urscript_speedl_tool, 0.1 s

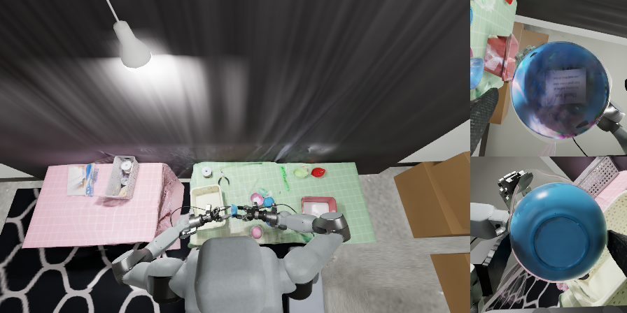R -28 1325 241, -99 -1 14, 9 71 70, 78. L -36 1323 244, 96 0 28, -8 -96 26, 100. Camera 1560, -1 91 41, 100 1 0

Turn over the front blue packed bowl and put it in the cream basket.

speedl(in_tool([0.000, 0.000, 0.000, 0.00, 0.00, 0.00]), a=5) # right
rq_move(103) # right
speedl(in_tool([-0.004, -0.008, 0.009, 0.03, -0.03, 0.01]), a=5) # left
rq_move(10) # left
